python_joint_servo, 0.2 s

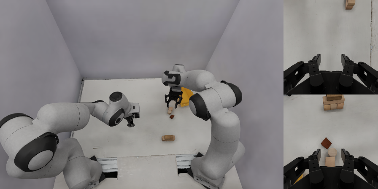R joints -17 26 -20 -115 21 107 143, 440 -216 93, -53 9 -84, 15 99 1, 48. L joints -4 -19 22 -161 -5 152 9, 288 89 172, 1 -22 -97, -100 -1 0, 50. Camera -151 49 1168, 55 -2 -84, -3 -100 1
right.servo_j([-0.295, 0.454, -0.355, -2.014, 0.368, 1.869, 2.496])
right.gripper.move(0.048)
left.servo_j([-0.071, -0.328, 0.386, -2.817, -0.094, 2.661, 0.154])
left.gripper.move(0.050)

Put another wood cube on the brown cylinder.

right.servo_j([-0.317, 0.542, -0.353, -1.922, 0.370, 1.885, 2.486])
right.gripper.move(0.049)
